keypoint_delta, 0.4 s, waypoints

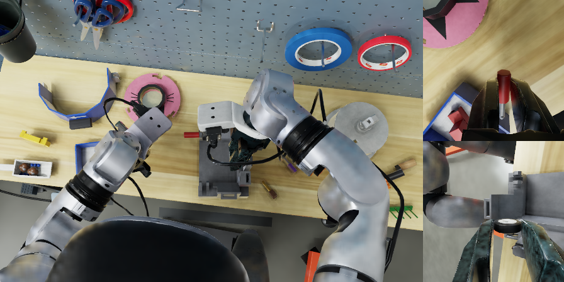R 39 655 120, -32 82 -47, 0 49 87, 23. L -140 759 163, 8 97 21, 71 9 -70, 11. Camera 811, 0 97 23, 100 0 0

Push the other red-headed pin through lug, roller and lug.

R470516497501511518501489478 L463468469516484550553475543
